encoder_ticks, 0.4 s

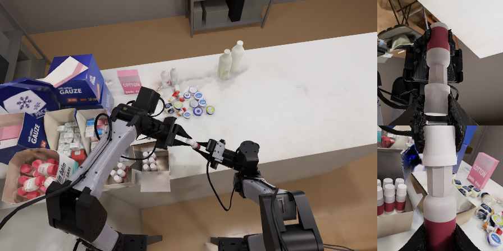R joints 7 94 27 54 -60 -26, 328 -43 150, 39 91 -12, 90 -35 25, 21. L joints -17 102 89 -60 53 -94, 320 -10 218, -8 -81 -58, 94 -26 23, 21. Camera 52 -23 878, 44 1 -90, 3 -100 0
2128,3122,2360,2667,1367,1757,21,1852,3211,3064,1360,2652,980,21

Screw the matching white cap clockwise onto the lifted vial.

2128,3122,2360,2667,1367,1757,11,1847,3215,3044,1395,2645,975,11
